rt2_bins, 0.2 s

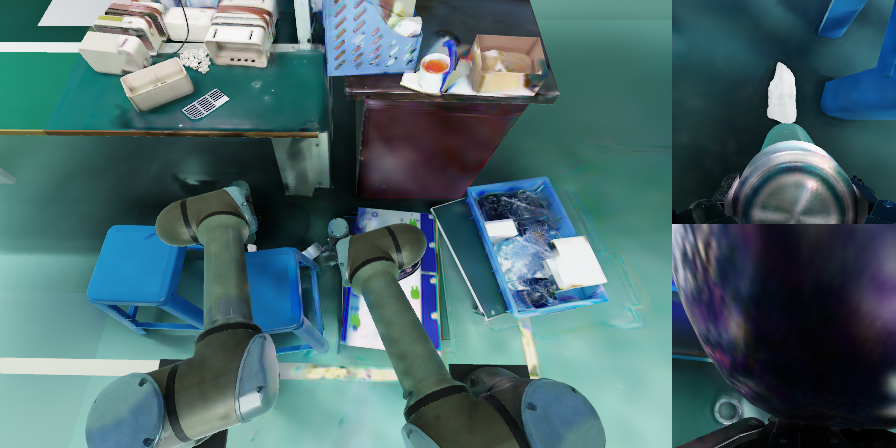R 538 12 134, 0 0 -100, -100 -9 0, 0. L 656 433 185, -4 17 -98, -23 96 18, 76. Camera 71 7 1531, 40 1 -91, 1 -100 -1

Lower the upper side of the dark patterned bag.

0 127 117 128 128 128 128 255 128 128 128 128 128 128 152
